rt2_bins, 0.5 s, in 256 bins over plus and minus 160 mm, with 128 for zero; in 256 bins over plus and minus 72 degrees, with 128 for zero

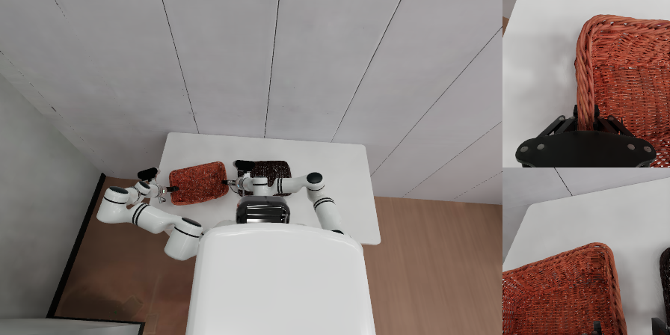R 380 159 127, 41 45 -79, 23 -89 -39, 59. L 340 451 70, 42 -11 -90, 25 -94 23, 12. Camera -198 37 1333, 48 2 -87, 6 -100 2

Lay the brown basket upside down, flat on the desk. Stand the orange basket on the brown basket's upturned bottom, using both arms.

0 132 133 120 128 128 128 1 128 128 128 128 128 128 255
